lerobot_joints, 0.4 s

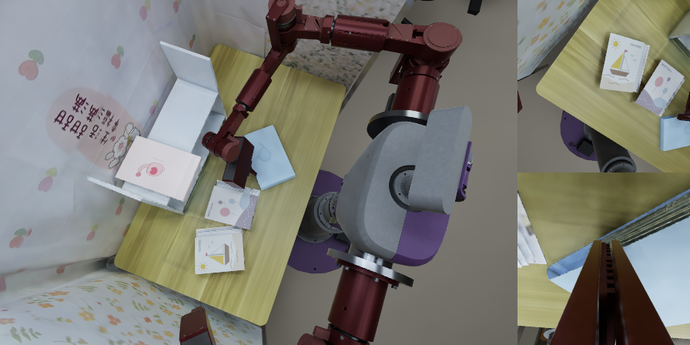R joints -9 95 -7 -73 -73 -89 -112, 347 -17 38, -41 -3 -91, 15 -99 -3, 0. L joints 79 -107 94 115 -21 64 -28, 276 417 423, 27 -2 -96, 62 -76 19, 92. Camera 243 190 1043, 8 -21 -97, -93 -36 0
{"right_j1.pos": -8.6, "right_j2.pos": 95.2, "right_j3.pos": -7.0, "right_j4.pos": -72.9, "right_j5.pos": -73.3, "right_j6.pos": -88.6, "right_j7.pos": -112.0, "right_grip.pos": 0, "left_j1.pos": 78.8, "left_j2.pos": -107.1, "left_j3.pos": 93.6, "left_j4.pos": 114.7, "left_j5.pos": -21.0, "left_j6.pos": 63.6, "left_j7.pos": -28.2, "left_grip.pos": 100}

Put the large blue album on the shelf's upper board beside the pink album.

{"right_j1.pos": -9.6, "right_j2.pos": 96.1, "right_j3.pos": -8.1, "right_j4.pos": -72.6, "right_j5.pos": -73.8, "right_j6.pos": -88.9, "right_j7.pos": -112.3, "right_grip.pos": 0, "left_j1.pos": 78.5, "left_j2.pos": -107.3, "left_j3.pos": 93.5, "left_j4.pos": 115.1, "left_j5.pos": -21.1, "left_j6.pos": 63.6, "left_j7.pos": -28.2, "left_grip.pos": 100}
